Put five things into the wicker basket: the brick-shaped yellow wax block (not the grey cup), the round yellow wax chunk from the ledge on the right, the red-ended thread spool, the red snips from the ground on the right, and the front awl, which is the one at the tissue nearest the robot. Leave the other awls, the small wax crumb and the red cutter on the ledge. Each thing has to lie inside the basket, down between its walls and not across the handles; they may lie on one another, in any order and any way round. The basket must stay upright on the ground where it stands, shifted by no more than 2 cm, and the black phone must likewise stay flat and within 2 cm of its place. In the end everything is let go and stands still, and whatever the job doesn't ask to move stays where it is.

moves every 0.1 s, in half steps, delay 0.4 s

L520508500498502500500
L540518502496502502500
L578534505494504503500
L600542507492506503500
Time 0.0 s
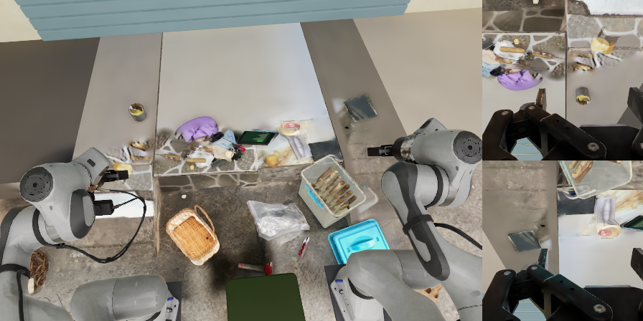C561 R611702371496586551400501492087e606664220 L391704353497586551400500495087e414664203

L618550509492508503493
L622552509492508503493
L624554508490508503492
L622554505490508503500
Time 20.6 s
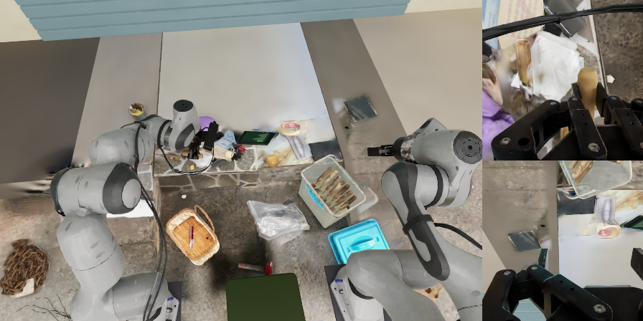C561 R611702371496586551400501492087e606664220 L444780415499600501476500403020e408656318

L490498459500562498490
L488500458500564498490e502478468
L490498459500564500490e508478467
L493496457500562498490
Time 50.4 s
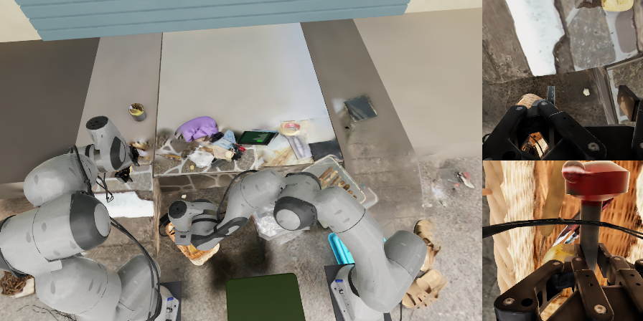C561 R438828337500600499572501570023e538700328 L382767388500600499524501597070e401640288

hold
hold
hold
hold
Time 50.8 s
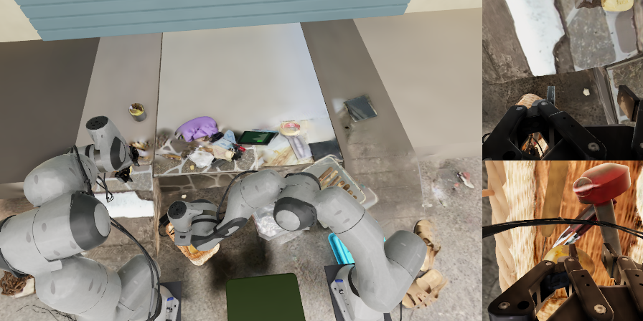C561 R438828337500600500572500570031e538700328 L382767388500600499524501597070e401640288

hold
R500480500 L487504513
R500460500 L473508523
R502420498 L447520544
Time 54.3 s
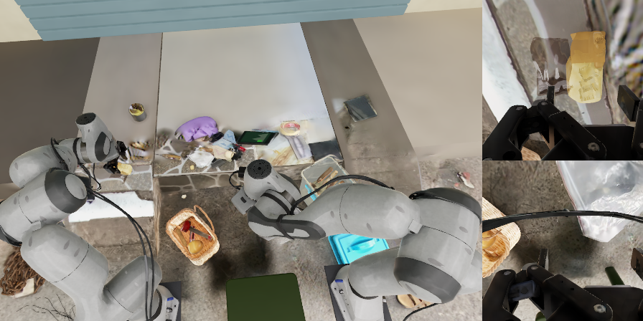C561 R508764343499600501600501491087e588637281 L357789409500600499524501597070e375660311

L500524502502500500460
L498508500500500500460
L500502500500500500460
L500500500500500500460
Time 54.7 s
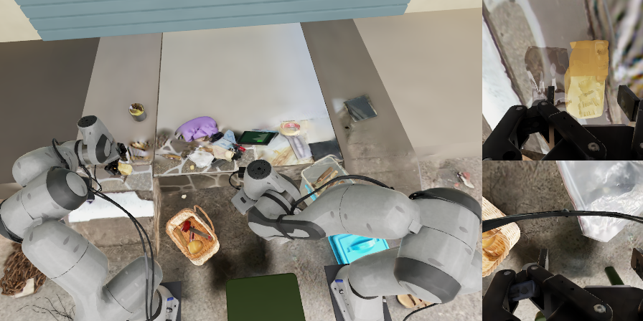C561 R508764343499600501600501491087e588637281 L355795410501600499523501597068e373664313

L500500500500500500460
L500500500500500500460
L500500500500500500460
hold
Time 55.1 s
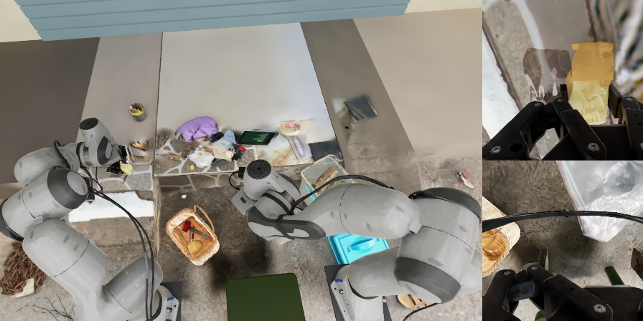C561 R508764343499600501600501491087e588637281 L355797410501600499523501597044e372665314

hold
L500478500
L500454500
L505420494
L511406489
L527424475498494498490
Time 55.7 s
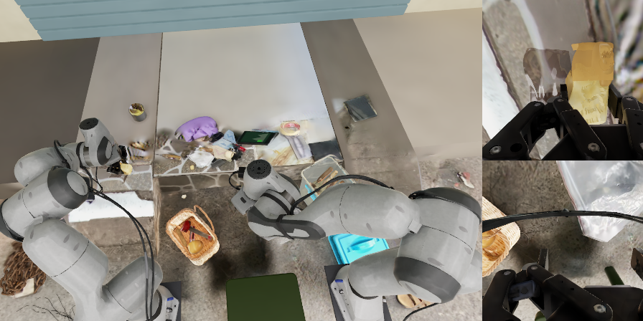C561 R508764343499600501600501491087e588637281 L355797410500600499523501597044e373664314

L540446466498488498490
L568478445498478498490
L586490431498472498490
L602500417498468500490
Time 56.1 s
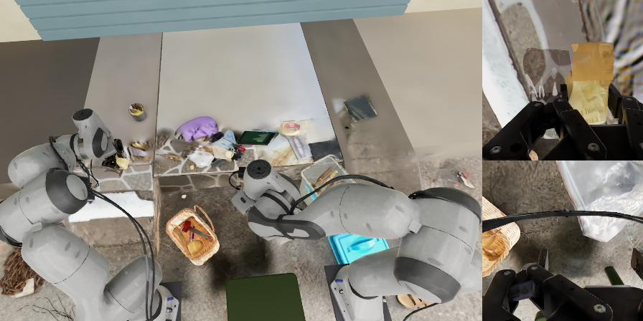C561 R508764343499600501600501491087e588637281 L356782410500600499522501598044e378657309

L604502417498466500490
L604502415498468500490
L604504415498468500490
L602504415496466500490
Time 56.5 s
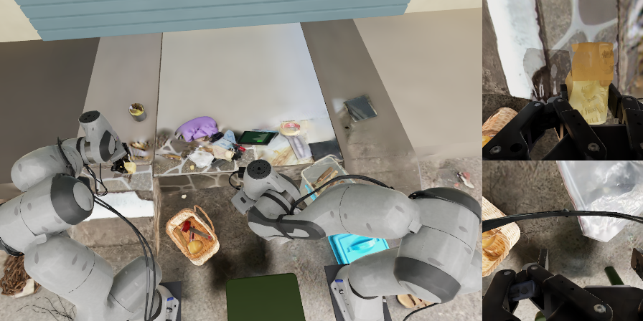C561 R508764343499600501600501491087e588637281 L371777398502600497504503600044e387648301

L606504415496466500490
L604502417496468500490
L604504415498468502490
L604504415498466502490
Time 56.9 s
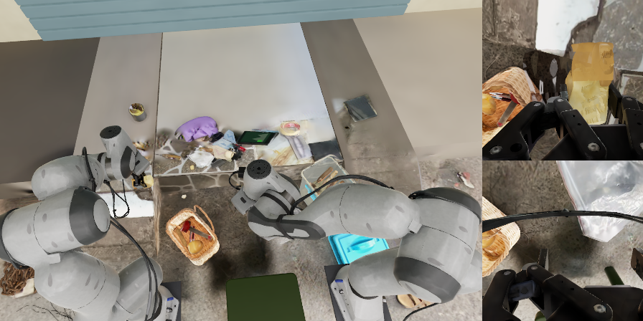C561 R508764343499600501600501491087e588637281 L393778381503600495479506598044e402641291

L602504415498466502490
L593506422496468500490
L586508427496472500490
L566524445496476502490
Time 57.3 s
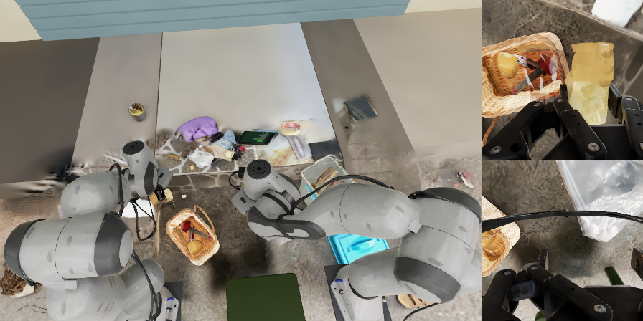C561 R508764343499600501600501491087e588637281 L415779363504600492455509589044e417637279

L551536457498480502490
L529556475500488500490
L520568484
L505558494e450502589
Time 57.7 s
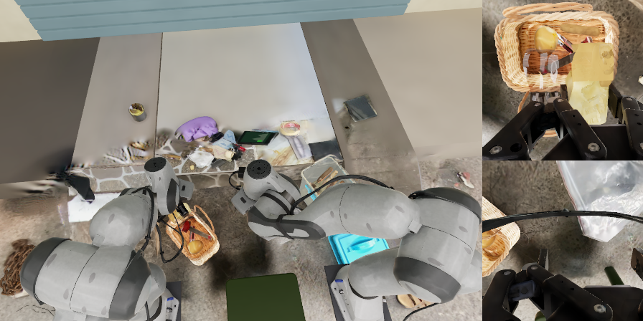C561 R508764343499600501600501491087e588637281 L435781347505599490437511577044e427637268

L500540502
L496516502
hold
hold
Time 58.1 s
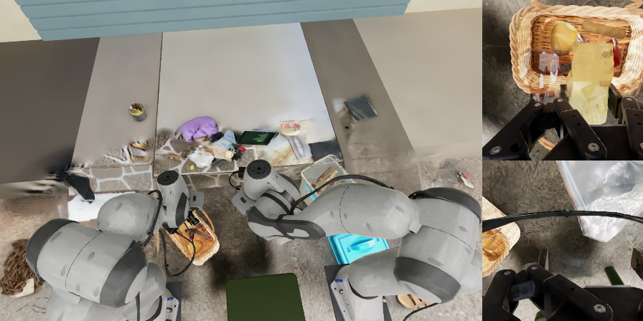C561 R508764343499600501600501491087e588637281 L441792342506599490431511572044e424637275

hold
hold
hold
hold
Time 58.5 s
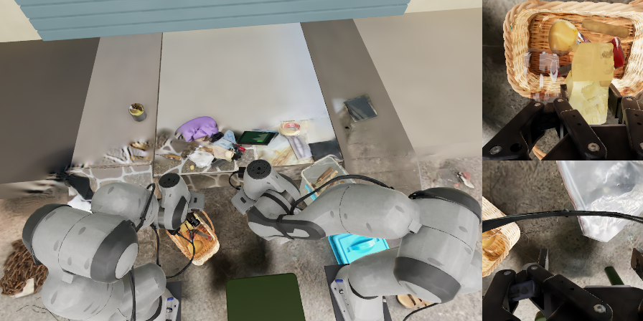C561 R508764343499600501600501491087e588637281 L441796342506599490431511572044e419638283

hold
L498518500
L498538500
L500572500
L500592502
L502594502e482564625
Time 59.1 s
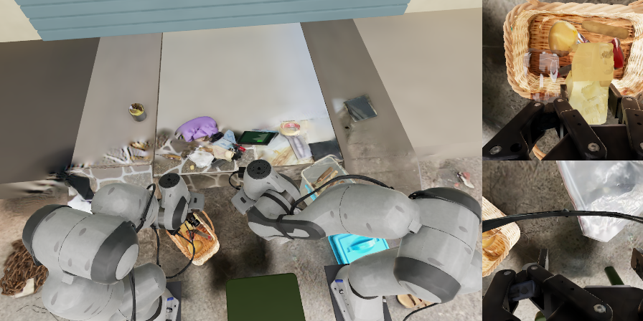C561 R508764343499600501600501491087e588637281 L441796342505599490431511572044e418639285

L502588502e517564604
L500564504
L500546504
L500534502
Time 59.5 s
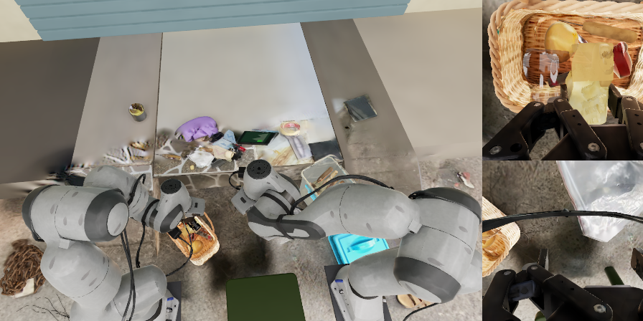C561 R508764343499600501600501491087e588637281 L441809341506599490431512572044e409645302

L502534498
L500520500500500500514
L498508500500500500512
L500500500500500500512
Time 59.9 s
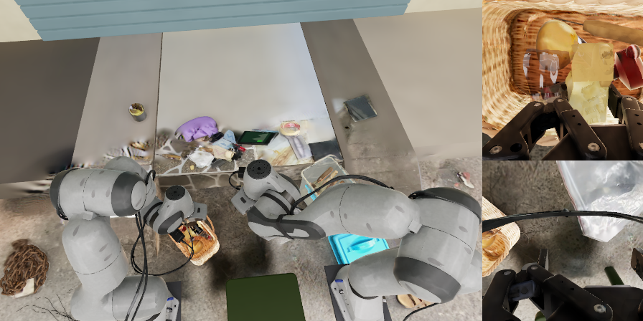C561 R508764343499600501600501491087e588637281 L441822342506599490431511572044e412655317

L498502500500500500505
L500502498
hold
hold
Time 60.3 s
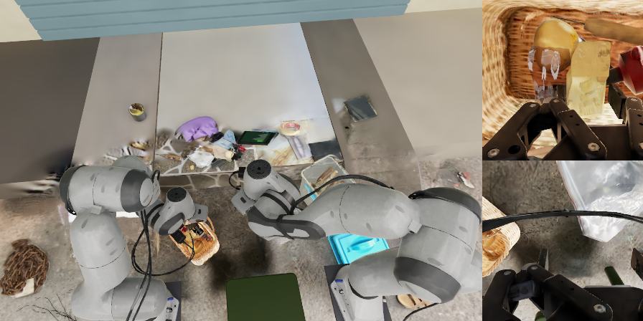C561 R508764343499600501600501491087e588637281 L441825342506599490431511572054e414658320

hold
hold
hold
hold
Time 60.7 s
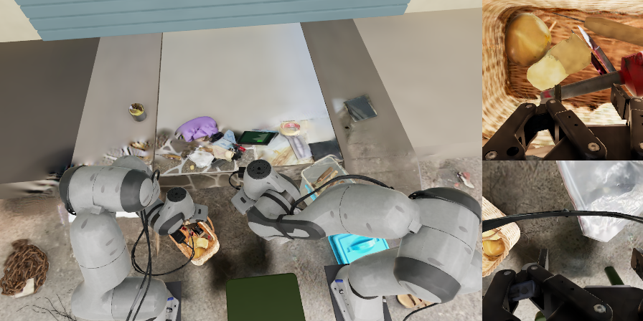C561 R508764343499600501600501491087e588637281 L441825342506599490431511572057e414657320

L500482500
L500462500
L496424498
L496402496
L495406493
L499420492
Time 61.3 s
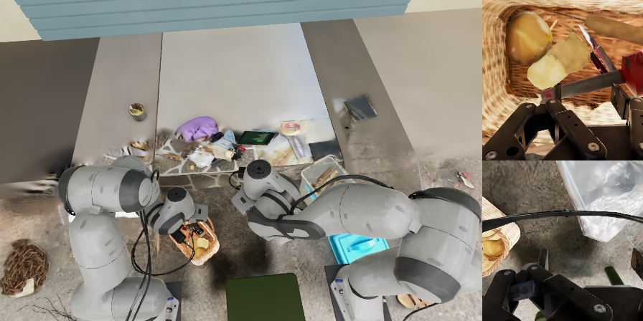C561 R508764343499600501600501491087e588637281 L441823342506599490431511572057e413656318

L501426494
L497418494
L485404490e656480310
L485388488e648502291
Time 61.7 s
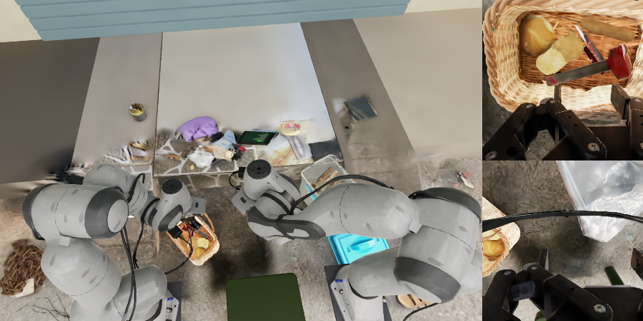C561 R508764343499600501600501491087e588637281 L441806343506599491431510572057e409644299

L469384491502502498507e612520301
L453396491504502496507e568530338
L415440487506500499515
L397464489506500501509
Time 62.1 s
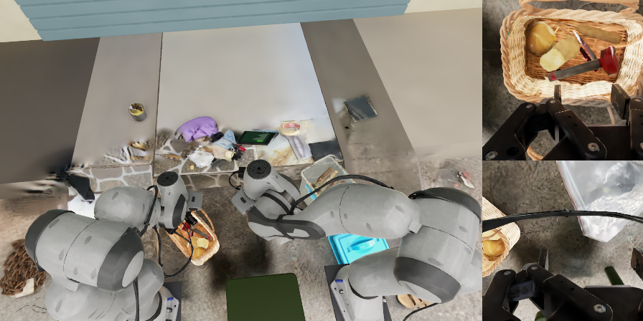C561 R508764343499600501600501491087e588637281 L438792342504599490431510571057e424638276

L397472487508502503515
L409472488506502503507
L425482490506502503511
L435484491
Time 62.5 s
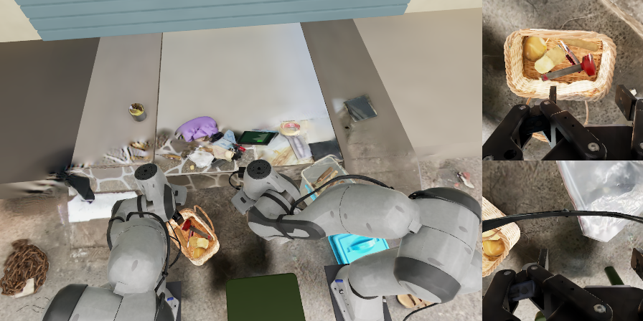C561 R508764343499600501600501491087e588637281 L425773341504600494431507572070e439643247

L458488493504500500506
L470492495
L488498497
L496498498
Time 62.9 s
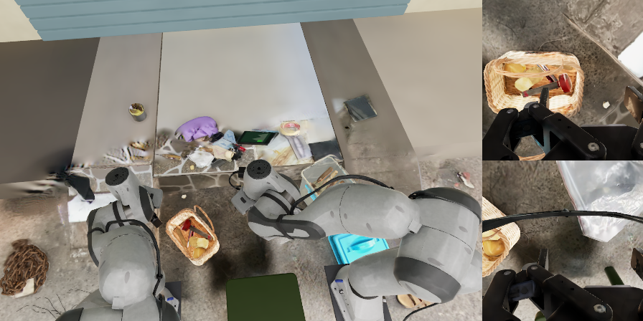C561 R508764343499600501600501491087e588637281 L406769339501600499431502573084e442645242

L500500500
hold
hold
hold
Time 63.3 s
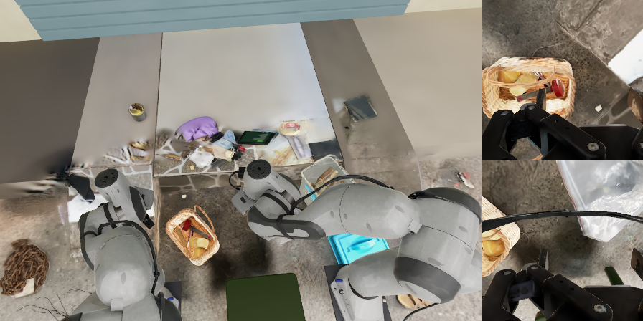C561 R508764343499600501600501491087e588637281 L401767339501600500431501572088e443646242

hold
hold
hold
hold
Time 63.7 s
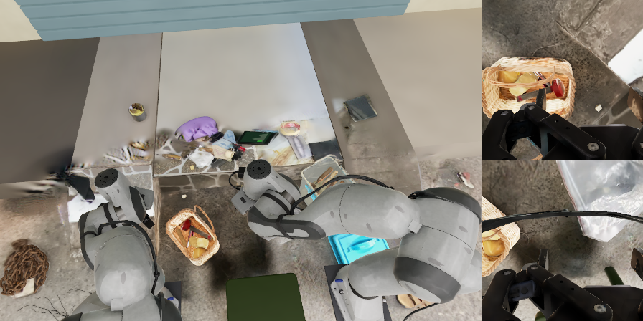C561 R508764343499600501600501491087e588637281 L401767339501600500431501572088e443646242

hold
hold
hold
hold
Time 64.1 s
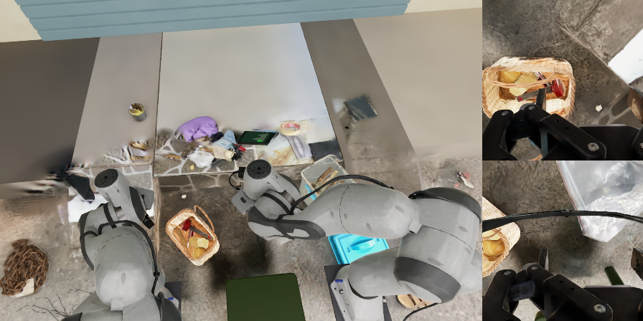C561 R508764343499600501600501491087e588637281 L401767339501600500431501572088e443646242

done
